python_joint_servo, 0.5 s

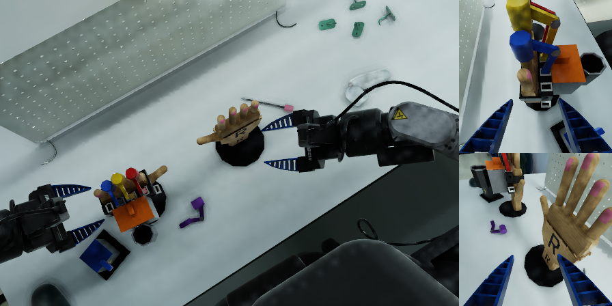R joints 7 -65 24 -109 53 -28 -9, 314 -169 138, 44 77 -46, 89 -45 10, 65. L joints -43 61 -38 -63 -59 -79 12, 394 213 170, -6 -75 -65, -99 11 -3, 66. Camera 189 9 1055, 17 -10 -98, -53 -85 0
right.servo_j([0.118, -1.137, 0.414, -1.905, 0.923, -0.495, -0.162])
right.gripper.move(0.065)
left.servo_j([-0.755, 1.062, -0.671, -1.107, -1.037, -1.382, 0.212])
left.gripper.move(0.066)

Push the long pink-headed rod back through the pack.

right.servo_j([0.006, -1.092, 0.438, -1.556, 0.895, -0.519, -0.066])
left.servo_j([-0.798, 1.097, -0.779, -1.105, -0.953, -1.340, 0.242])
left.gripper.move(0.068)
